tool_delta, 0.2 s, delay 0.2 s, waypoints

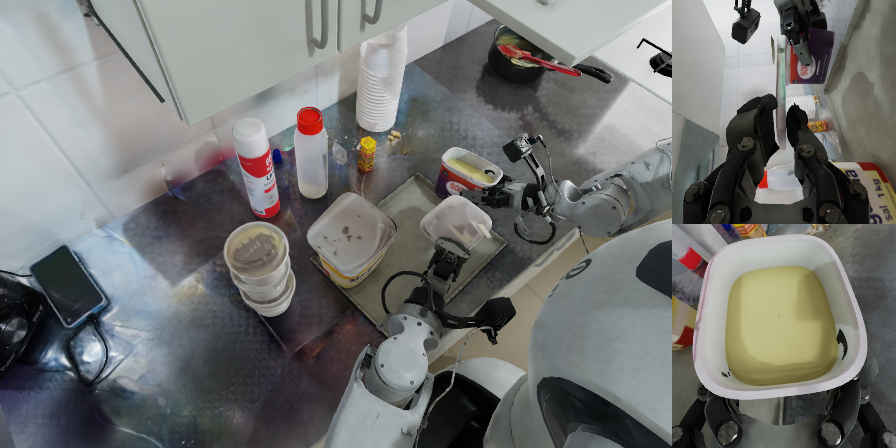R 296 755 554, -77 40 50, 64 38 67, 87. L 209 676 364, 49 10 87, -8 99 -7, 8. Camera 820, 1 85 52, 100 -1 0

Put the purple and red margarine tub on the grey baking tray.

R510501503510497481494 L500500500500500500494
